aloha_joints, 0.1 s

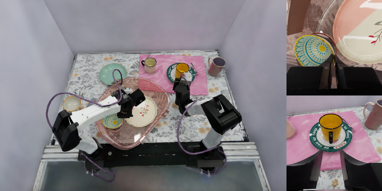R joints 27 97 33 52 40 8, 410 -207 103, 97 -21 -15, -22 -98 1, 42. L joints -52 83 66 -69 -25 -52, 182 147 117, 37 21 -90, 6 -98 -20, 3. Camera -183 16 952, 51 2 -86, 0 -100 -3
[-0.908, 1.452, 1.157, -1.209, -0.428, -0.899, 0.04, 0.479, 1.695, 0.567, 0.904, 0.693, 0.144, 0.46]

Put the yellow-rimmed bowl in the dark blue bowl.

[-0.908, 1.453, 1.147, -1.223, -0.425, -0.902, 0.00, 0.479, 1.695, 0.567, 0.904, 0.693, 0.144, 0.46]
